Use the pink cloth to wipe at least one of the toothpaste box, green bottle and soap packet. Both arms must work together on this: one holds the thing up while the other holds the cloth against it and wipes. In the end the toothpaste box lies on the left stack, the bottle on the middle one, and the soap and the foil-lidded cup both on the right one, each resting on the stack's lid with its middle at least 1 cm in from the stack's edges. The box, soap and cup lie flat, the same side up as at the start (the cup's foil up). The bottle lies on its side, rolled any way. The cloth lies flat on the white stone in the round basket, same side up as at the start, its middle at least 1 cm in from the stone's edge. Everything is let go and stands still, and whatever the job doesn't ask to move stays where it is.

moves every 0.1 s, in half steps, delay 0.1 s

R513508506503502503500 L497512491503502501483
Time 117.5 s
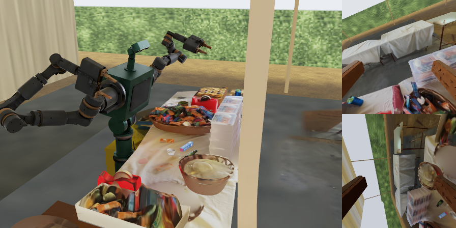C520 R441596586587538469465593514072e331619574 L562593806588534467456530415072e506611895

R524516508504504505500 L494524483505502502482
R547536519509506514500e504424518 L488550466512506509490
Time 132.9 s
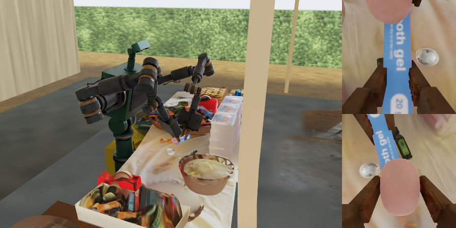C520 R508695677536589526556501417037e477578602 L517700690468587462423500564018e554606786

R497500497498500501490
R512500515503500497490
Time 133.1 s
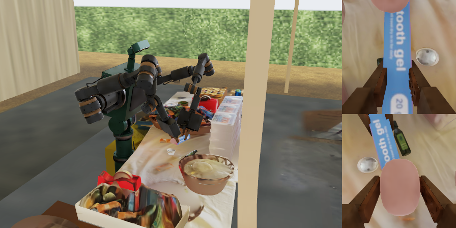C520 R506695676535590525556501417037e476576603 L517700690468587462423500564018e554606786

R523496528512500491490
R528494537519500487490
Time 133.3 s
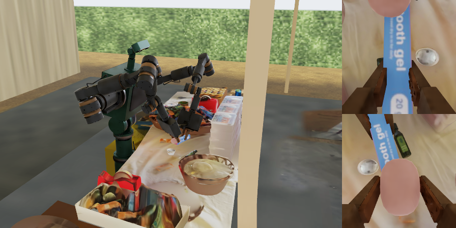C520 R508695678537589527557501418037e477578602 L517700690468587462423500564018e554606786

R524498532517500488490
R517500524514500491490
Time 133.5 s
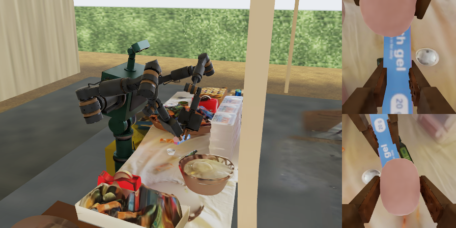C520 R511694681541585532557503418037e479584598 L517700690468587462423500564018e554606786

R501502502503500501490
R486504484493502509490
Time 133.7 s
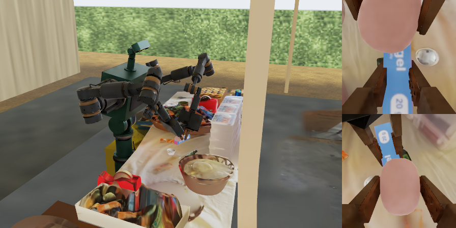C520 R512694683543583535557505418037e481587595 L517700690468587462423500564018e554606786

R477502472484500510490
R473506465479500514490
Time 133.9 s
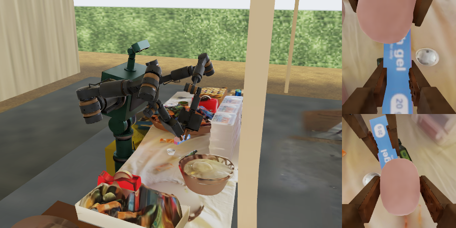C520 R511695681540586532556504417037e479583598 L517700690468587462423500564018e554606786

R476504468486500509490
R482500475493500505490
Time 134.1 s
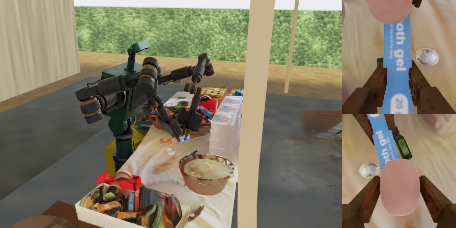C520 R508695677536589526556501417037e477577602 L517700690468587462423500564018e554606786

R489500487e489484506
hold
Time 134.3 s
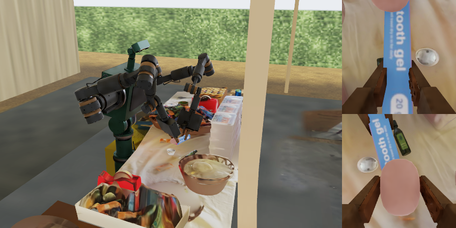C520 R506695675535591525556501417037e475575603 L517700690468587462423500564018e554606786

hold
hold
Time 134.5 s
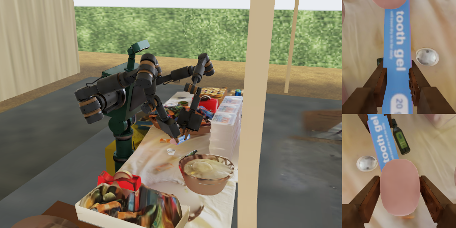C520 R506695675535591524556501417037e475574603 L517700690468587462423500564018e554606786

hold
R502486499 L506488511
R501472497 L514478521
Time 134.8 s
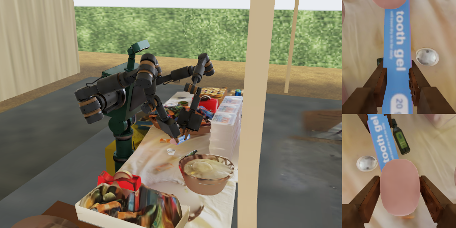C520 R506695675534591524556501417037e474574604 L518700690468587462423500564018e554606787

R515458476 L527454539500496500490
R526448454500498500490 L539436554500494500490
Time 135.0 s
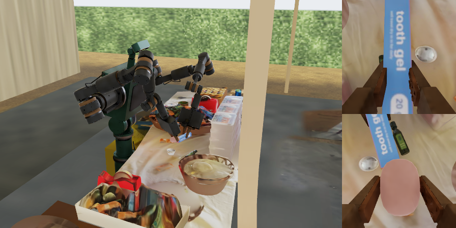C520 R506692674534591525556501417037e471569604 L520696693468587462423500564018e555604791

R548458421499498498490 L552422568497492499490
R561472399499496496490 L560416576497490499490
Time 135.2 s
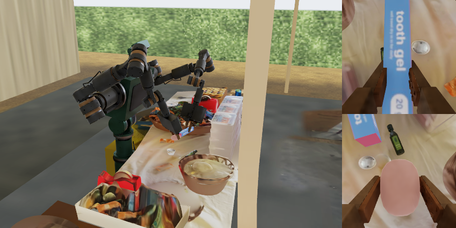C520 R509687668533591525558502418037e464563605 L524689700469587461421500562018e555601799

R565486391 L568416582500488500490
R564490390499496498490 L572422582500488500490
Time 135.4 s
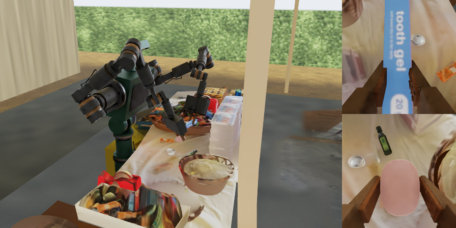C520 R515685658533591526559502419037e458557608 L531680708470587460419500559018e555598811

R565498385497494497490e504498545 L581430581497488499490
R562504384496496499490 L585434582497488499490
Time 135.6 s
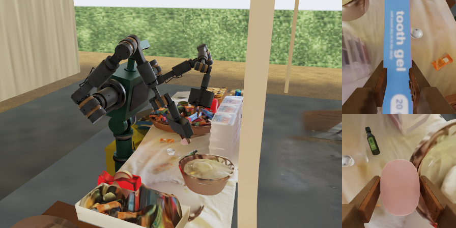C520 R522684647533590527560502420037e457555616 L538673717472587459417499556018e554596822

R560512391498496501490 L591442580500486500490
R560518391e535538451 L595448580500486500490
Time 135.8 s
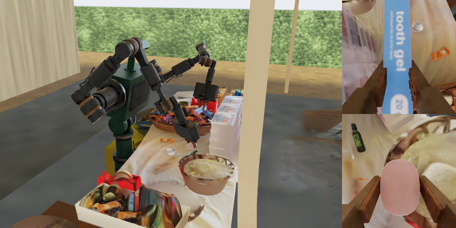C520 R529685635533591527562501422037e459557616 L547666726474587458415500552018e552596831

R549528412500498500490e535542445 L597456580498486501490
R540536428500496500490 L599460579498486501490
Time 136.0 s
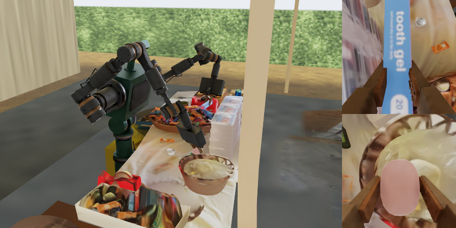C520 R535687625533591527563501422037e463561611 L557661734476587457412500548018e551597838

R523536458 L601468580500488500490
R510534480 L605474579499488498490
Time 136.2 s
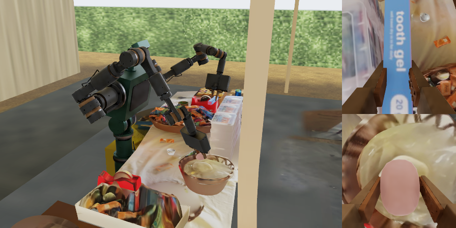C520 R538691618532591527564501423037e466565607 L568657743478587456410500544018e549598843

R502518495 L606482576500488500490
R500504500 L606490576500488500490
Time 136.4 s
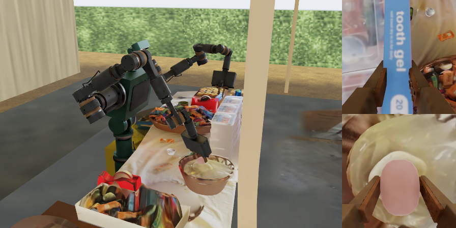C520 R539694617532591528564501423037e468568605 L579654751480587455409500541018e549599845

L596506565500490500490
L584518557500494500490
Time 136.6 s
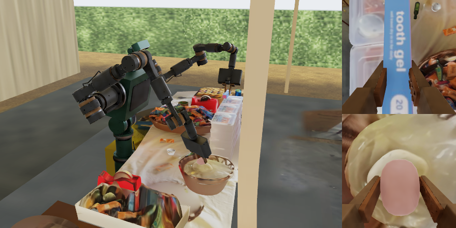C520 R538695616531591528564501423037e468568605 L593654761483587453407501536018e549600845

L553526534
L527530516501496502490
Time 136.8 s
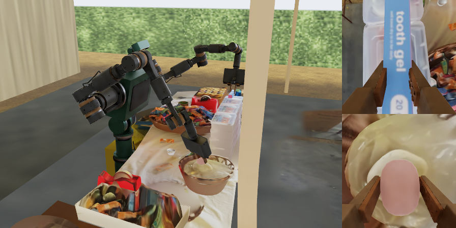C520 R538695616531591528564501423037e468568605 L598655764484587453406501535018e550602845

L510518505
L503506503
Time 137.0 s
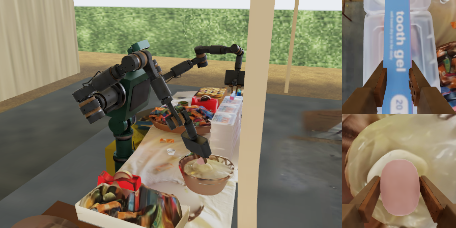C520 R538695616531591528564501423037e468568605 L600658766483587454406500534018e551603844

hold
hold
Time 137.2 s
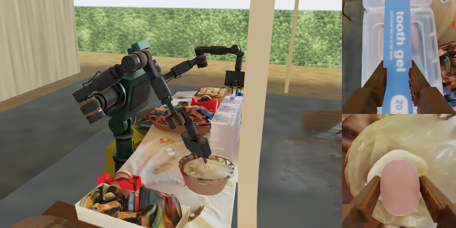C520 R538695616531591528564501423037e468568605 L600659766483587454406500534018e551603844

R503508501 L498510501
R506516504 L496518501
R506522506 L494520502
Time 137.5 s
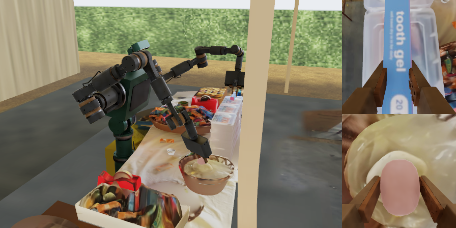C520 R539695617532591527564501423037e469569604 L600660766483587453406500534018e551604844

R506522506 L494522502
R504514505500500500520 L496514501500500500520
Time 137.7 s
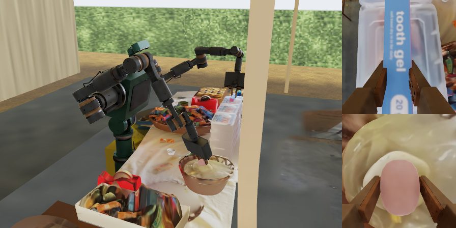C520 R540697617532591527564501423037e470570604 L600662766483587453406500534018e551604845

R501506502500500500520 L498504501500500500520
R500502500500500500515 L501502502500500500513
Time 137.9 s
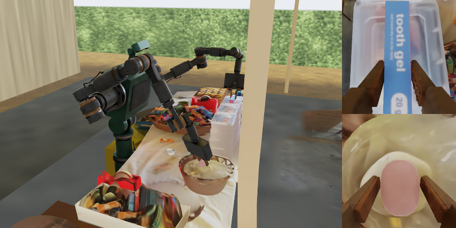C520 R540698618532591527564501423047e471571604 L599663766483587453406500534029e551605846

hold
hold
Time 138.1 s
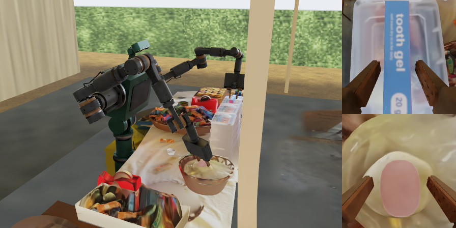C520 R540699618532591527564501423057e471571604 L599663766483587453406500534037e551605846

hold
R498486501 L497486499
R497472503 L494470500
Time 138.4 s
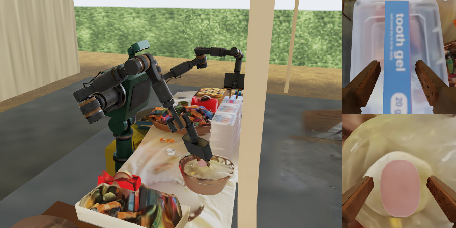C520 R540698618532591528564501423057e470571604 L599663766483587453406500534037e551605846

R488456526500494500515 L461462499501506497536
R475448547500488500515 L429460498502512495536
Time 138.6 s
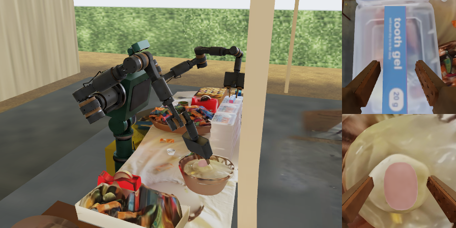C520 R540695619532591528565501424060e469568606 L597660766483587454406500535041e550604847

R458464579499476503508 L401478496504522492527
R447482600499468504500 L383498494505528490515
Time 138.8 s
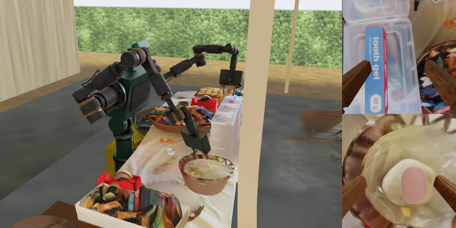C520 R536690625530591530569501428072e466565610 L588657765482588456409501541062e548602850

R443500608501462504500 L376516487507532489500
R443512608503458503500 L378528485507534489500
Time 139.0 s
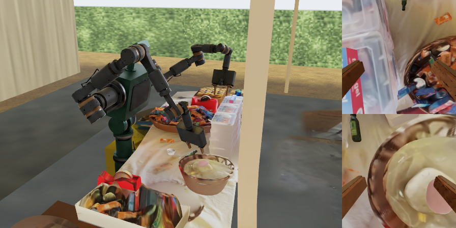C520 R530689636524591533578502437072e465562614 L575657765480590460414503550072e545601855

R444524610505456502500 L380542480507538489500
R446528609506456500500 L384550478507540491500
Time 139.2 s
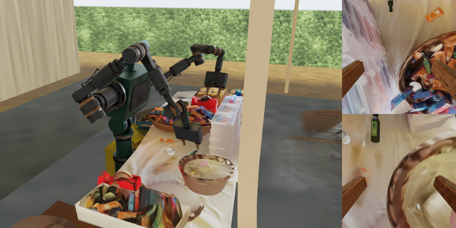C520 R525690647518591538587504451072e466562616 L562661763479591465421506561072e544601856

R445534607508456499500 L389558476508540493500
R445536607509456501500 L392562473508542493500
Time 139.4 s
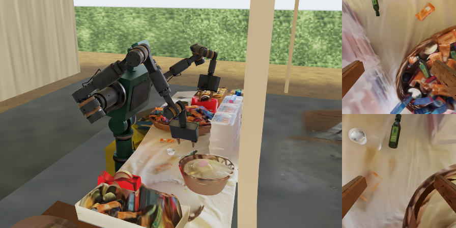C520 R519693659511590543594504466072e468565617 L550666760478593470431507572072e545601855

R445542607511456500500 L394568472506544494500e522484443
R449544606512458498500e547554500 L396572472507544495500e527484428
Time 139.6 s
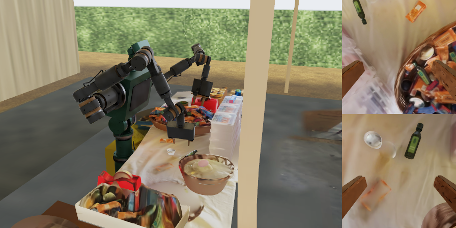C520 R513697670504588547598505483072e472568618 L539673757476594476444507582072e547600850

R451550605514462497500 L398574471508544497500
R453552604514464497500 L399578468506544498500
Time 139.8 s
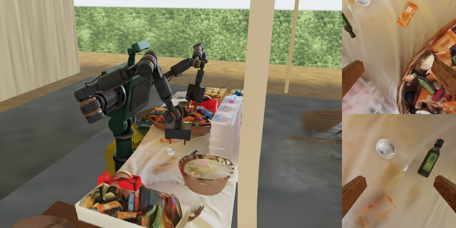C520 R508702681498586551600504498072e477574618 L529680754475595482458506590072e550598842

R460556585512472498500 L404582469506542500500
R469556567510478498500 L404584469507540502500
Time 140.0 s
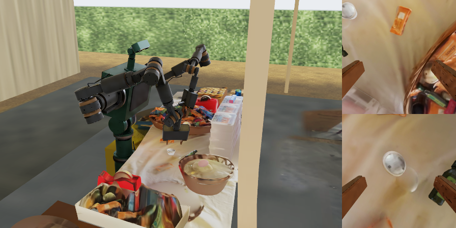C520 R503707692492583555599502511072e482582619 L518689750473596488473505596072e554599831

R480546539506488500500 L408588469505536502500
R490536519 L411590471505536502500
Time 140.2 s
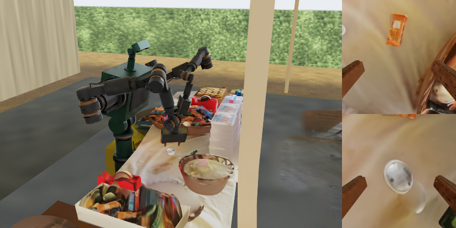C520 R500713697489582556598501518072e486589620 L509698746472596493486503599072e556602817

R496518508 L423584477505530502500
R499504503 L437578480503524503500
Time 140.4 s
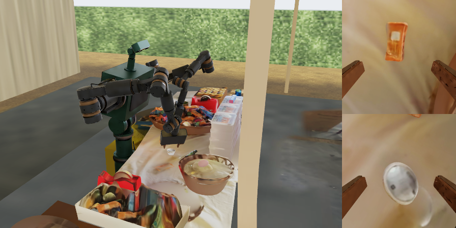C520 R500716699488582557598501519072e488592620 L500707743471596499499501600072e558607805

L462558490501512504500
L480542497501504502500e496518465
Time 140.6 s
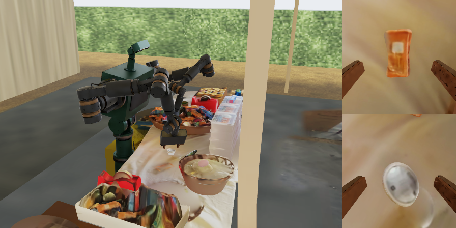C520 R500717699488582557598501519072e488593620 L494714742469595502506500600072e558611796

L493520498e497502480
L498506501
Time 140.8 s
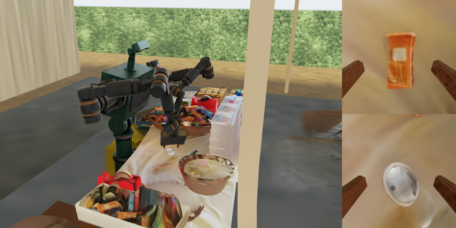C520 R500717699488582557598501519072e488593620 L493718741469595502507500600072e558613793

hold
hold
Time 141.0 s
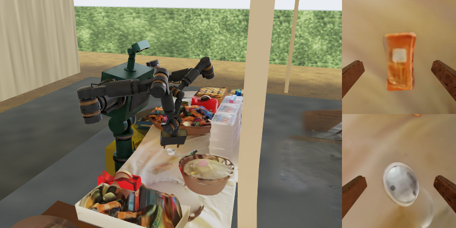C520 R500717699488582557598501519072e488593620 L493718741469595502507500600072e557613793

R499508504 L501508502
R501516508 L501518502500496500500
R498526507 L499526503500494500500
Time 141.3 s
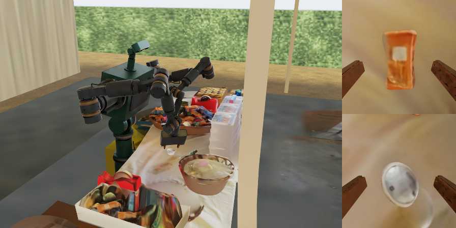C520 R500718699489582557598501519072e489595620 L493720741470595501506501600072e557614792

R499532504 L498530505500494500500
R499528503 L499528504
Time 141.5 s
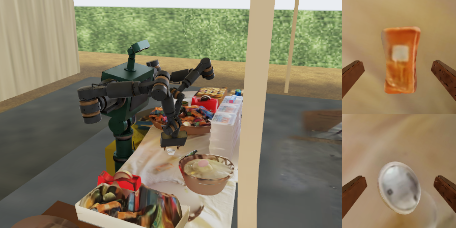C520 R500720700489582557598501519072e490597620 L493722741470595501504501600072e558615792

R498524501 L499524504503496501500
R498514501500500500463 L499512503503498501464
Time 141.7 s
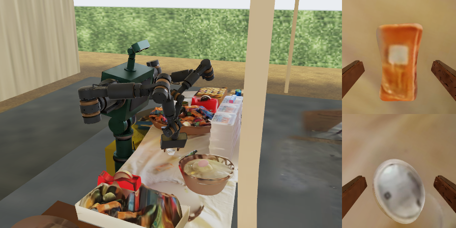C520 R500723700489582557598501519072e491600620 L493725742469595501503500600072e558617792

R498504501500500500463 L498504501500500500464
R500500500500500500471 L499502498500500500473
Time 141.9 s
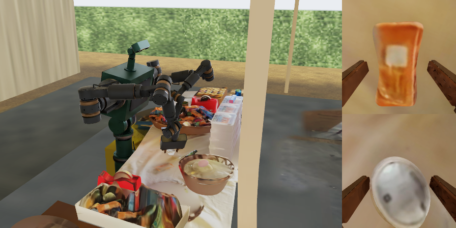C520 R500724700489582557598501519057e491601619 L493726742469595501502500600057e558618792

R500500500500500500483 L500500500500500500484
R500500500500500500487 L498500501500500500487
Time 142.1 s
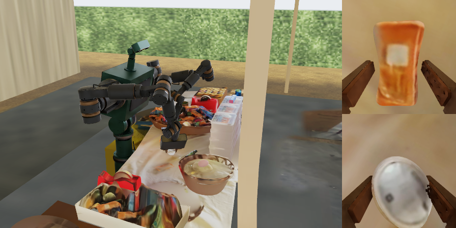C520 R500724700489582557598501519048e491601619 L493726742469595501502500600050e558618792

R500500500500500500487 L500500500500500500487
R500500500500500500487 L502484499500500500487
L502468499
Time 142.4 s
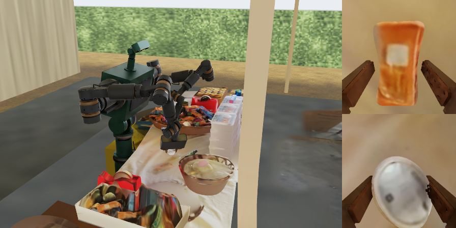C520 R500724700489582557598501519048e491601619 L493725742469595501502499600050e558617792

L513440489500486500490
L523416481500472500490
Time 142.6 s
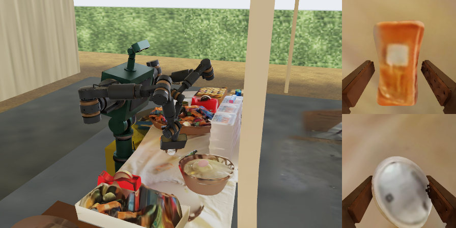C520 R500724700489582557598501519048e491601619 L493721741468595501500499600050e558615793

L540396469497454499490
L551388460497440499490
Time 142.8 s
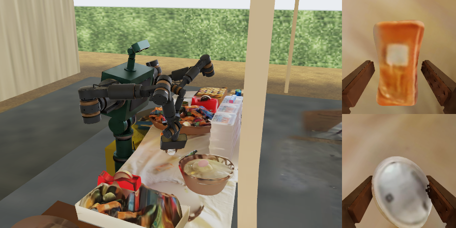C520 R500724700489582557598501519048e491601619 L496712739468595497486499599050e557608798

L561390457499432498490
L566394453499426498490
